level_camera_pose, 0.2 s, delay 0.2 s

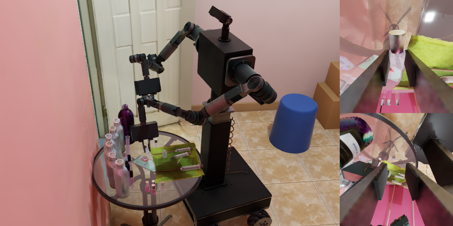R -114 1113 1714, 15 88 -44, 81 15 57, 27. L -132 1285 1507, 11 94 -32, 95 -1 30, 22. Camera 1303, 0 56 83, 100 0 0
R472778678515588456581515557027 L467821627511594468595499530022

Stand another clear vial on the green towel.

R472778678515588456581515557026 L467821627510594469595499530011
